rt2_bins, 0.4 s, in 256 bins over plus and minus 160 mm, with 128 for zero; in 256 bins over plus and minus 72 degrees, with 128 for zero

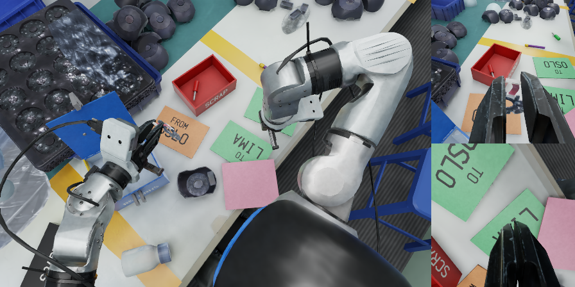R 126 -251 103, -5 -15 -99, -72 69 -7, 0. L 299 -78 222, 13 -94 -30, -99 -16 6, 11. Camera 102 10 690, 18 -25 -95, -82 -57 0

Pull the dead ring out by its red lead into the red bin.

0 128 128 128 128 128 128 255 144 105 126 127 128 136 255
